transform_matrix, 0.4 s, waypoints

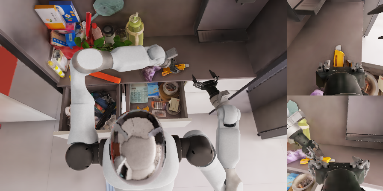R 426 -360 102, 94 22 -27, 23 -97 0, 102. L 510 -256 18, 21 -56 -80, -97 -23 -9, 59. Camera -42 -12 1036, 34 -1 -94, -5 -100 0
right matrix: 0.258 0.226 0.939 0.426 0.064 -0.974 0.217 -0.360 0.964 0.004 -0.265 0.102; gripper: 0.102
left matrix: 0.138 -0.968 0.208 0.510 -0.796 -0.233 -0.559 -0.256 0.590 -0.088 -0.803 0.018; gripper: 0.059

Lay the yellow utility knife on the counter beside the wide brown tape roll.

left matrix: 0.137 -0.968 0.208 0.510 -0.797 -0.233 -0.558 -0.250 0.588 -0.089 -0.804 0.039; gripper: 0.060
